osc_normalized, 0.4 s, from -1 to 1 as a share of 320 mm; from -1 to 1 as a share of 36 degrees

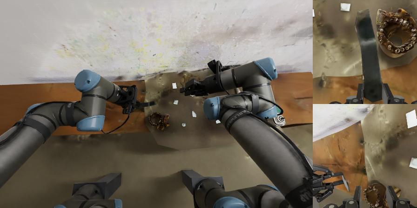R 488 -190 184, 10 70 -71, -10 -70 -71, 39. L 458 55 102, 2 -41 -91, -99 15 -9, 29. Camera 240 -38 736, 33 -2 -95, -4 -100 1

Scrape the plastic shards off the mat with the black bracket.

[0.000, 0.000, 0.000, 0.000, 0.000, 0.000, 0.11, 0.076, -0.163, 0.045, -0.151, -0.301, -0.644, 1.00]
